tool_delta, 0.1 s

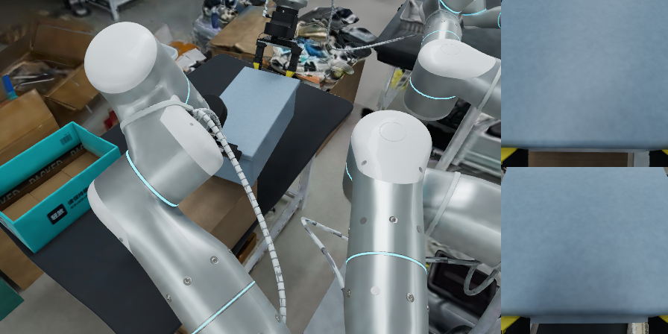R 66 586 903, -20 87 -45, -91 0 42, 85. L -75 590 582, 21 87 45, 91 0 -41, 85. Camera 917, 0 74 68, 100 0 0

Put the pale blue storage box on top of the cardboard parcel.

R516501509500500500500 L491494491500501501500
